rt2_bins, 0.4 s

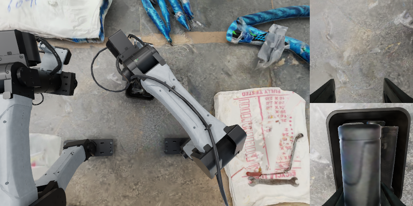R 290 0 137, 17 -2 -99, -14 -99 0, 32. L 250 242 171, 18 -3 -98, -14 -99 0, 52. Camera 150 7 714, 6 -11 -99, 0 -99 11

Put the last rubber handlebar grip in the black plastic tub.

0 128 131 95 131 123 130 210 128 128 128 128 128 128 117
